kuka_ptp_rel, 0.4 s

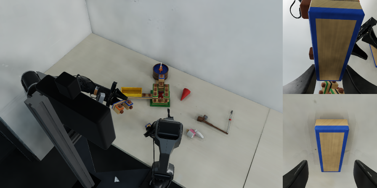R joints 23 92 -28 68 24 70, 222 -121 35, 17 46 -87, -93 36 0, 56. L joints -22 70 -24 75 -54 24, 185 34 228, 24 -94 -24, -36 15 -92, 31. Camera -346 -411 1176, 51 33 -79, 53 -85 -1

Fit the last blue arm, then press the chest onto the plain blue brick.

R: PTP_REL {A1 1.54, A2 3.89, A3 -0.26, A4 9.42, A5 -1.58, A6 -8.69}
R: GRIP(53.2)
L: GRIP(0.0)
